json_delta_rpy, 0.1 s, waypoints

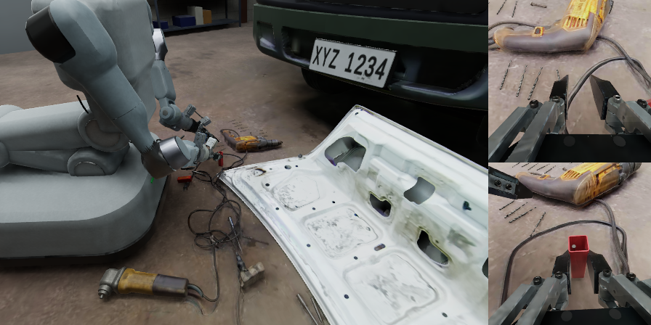R 272 296 61, 43 69 -58, 85 -53 0, 19. L 251 396 100, 67 32 -67, 44 -90 2, 26. Camera 338 -831 829, 4 81 -58, 100 -5 0

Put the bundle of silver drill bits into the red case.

{"right": {"position": {"x": -0.2, "y": 0.1, "z": 0.1}, "rotation": {"roll": 0.1, "pitch": -0.1, "yaw": -0.3}, "grip": 0.00}, "left": {"position": {"x": -6.5, "y": 18.5, "z": -43.9}, "rotation": {"roll": 0.5, "pitch": 1.2, "yaw": 13.1}, "grip": 0.26}}
